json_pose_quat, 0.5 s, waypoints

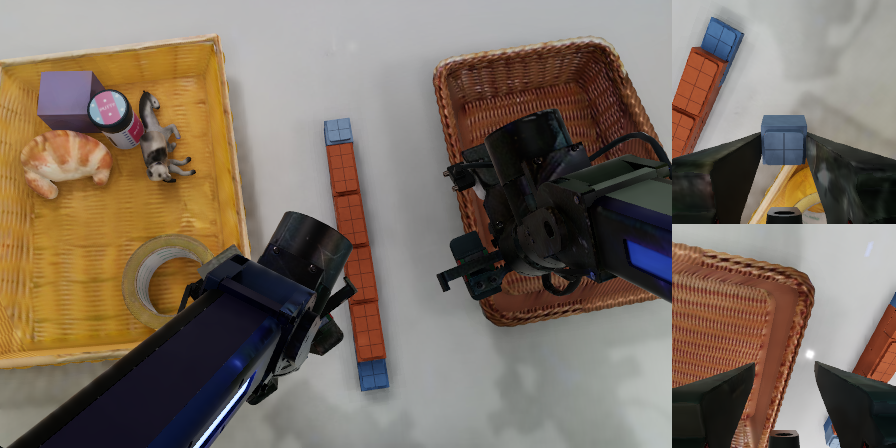R 310 -225 125, 10 -1 -99, -14 99 -2, 47. L 271 14 107, -3 0 -100, -39 92 1, 31. Camera 210 -22 802, 25 -6 -97, -24 -97 0
{"right": {"position": [0.310, -0.225, 0.125], "rotation": [0.051, -0.069, 0.996, -0.009], "gripper": 0.047}, "left": {"position": [0.271, 0.014, 0.107], "rotation": [0.015, 0.197, -0.980, -0.002], "gripper": 0.031}}

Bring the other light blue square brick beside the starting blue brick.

{"right": {"position": [0.312, -0.225, 0.123], "rotation": [0.054, -0.078, 0.995, -0.001]}, "left": {"position": [0.268, 0.006, 0.050], "rotation": [0.009, 0.201, -0.979, 0.000], "gripper": 0.000}}
